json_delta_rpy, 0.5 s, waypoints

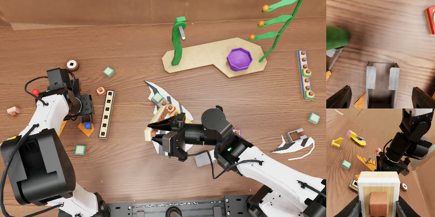R 220 68 223, 17 97 -17, 78 -3 63, 31. L 362 326 53, 24 3 -97, 19 -98 2, 61. Camera 44 46 888, 34 -2 -94, -6 -100 0

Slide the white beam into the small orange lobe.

{"right": {"position": {"x": -0.1, "y": 0.0, "z": -0.2}, "rotation": {"roll": 0.0, "pitch": 0.1, "yaw": 0.0}, "grip": 0.00}, "left": {"position": {"x": 3.5, "y": -0.5, "z": -10.5}, "rotation": {"roll": 1.4, "pitch": 0.2, "yaw": -3.1}}}
